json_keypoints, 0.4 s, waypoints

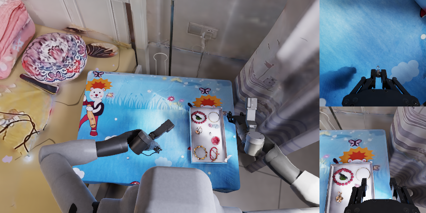R 469 -298 379, 75 0 -67, 0 -100 0, 46. L 337 55 242, 24 -23 -94, -71 -71 -1, 11. Camera 6 32 1410, 42 2 -91, 6 -100 1
{"right": {"points": [379.8, -298.4, 458.8, 469.3, -265.4, 379.0, 469.4, -331.0, 378.8]}, "left": {"points": [307.8, 82.7, 355.6, 326.0, 44.3, 242.3, 347.7, 66.0, 242.6]}}

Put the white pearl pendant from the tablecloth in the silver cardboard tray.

{"right": {"points": [379.8, -298.6, 458.8, 469.4, -265.1, 379.0, 469.5, -331.5, 378.9]}, "left": {"points": [338.7, -71.7, 358.0, 366.3, -103.1, 245.1, 377.8, -86.8, 245.2]}}
